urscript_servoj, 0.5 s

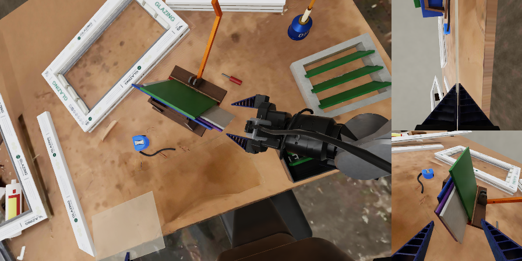R joints 74 -147 -32 -140 59 48 38, 332 -90 145, 57 71 -42, 81 -56 16, 82. L joints 29 72 -75 -77 -117 95 5, 64 422 49, 93 -26 -26, -27 0 -96, 4. Camera 258 -78 692, 16 17 -97, -39 -89 -22
servoj([1.2865, -2.5706, -0.5517, -2.4454, 1.0347, 0.8419, 0.6619]) # right
rq_move(53) # right
servoj([0.5018, 1.2556, -1.3035, -1.3445, -2.0424, 1.6624, 0.0892]) # left
rq_move(246) # left

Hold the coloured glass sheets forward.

servoj([1.3187, -2.6686, -0.6093, -2.4068, 0.9532, 0.8866, 0.6496]) # right
rq_move(52) # right
servoj([0.5176, 1.3551, -1.2771, -1.5657, -1.9832, 1.6275, 0.1679]) # left
rq_move(255) # left
